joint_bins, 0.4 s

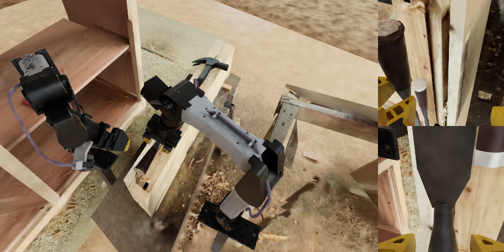R joints 74 82 90 -80 -13 72, 42 -18 242, -14 35 -93, 5 -93 -36, 36. L joints -116 77 93 -91 -26 62, -37 63 285, 29 -42 -86, -4 89 -45, 70. Camera -253 -283 831, 55 28 -79, 46 -89 0

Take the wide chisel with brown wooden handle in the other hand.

131 137 131 133 130 131 0 128 128 128 128 128 128 190
